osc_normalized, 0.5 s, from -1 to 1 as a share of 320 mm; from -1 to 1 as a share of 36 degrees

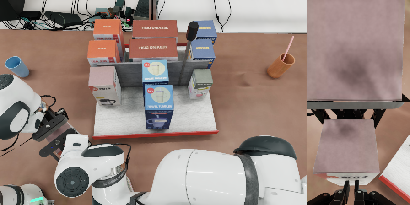R 188 309 152, 39 36 -85, 69 -72 2, 14. L 284 407 121, -7 -7 -100, -69 72 0, 52. Camera 23 10 926, 44 -1 -90, 0 -100 2

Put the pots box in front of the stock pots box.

[0.000, 0.000, 0.000, 0.000, 0.000, 0.000, 0.69, -0.001, -0.002, -0.001, 0.000, 0.000, 0.000, -0.16]
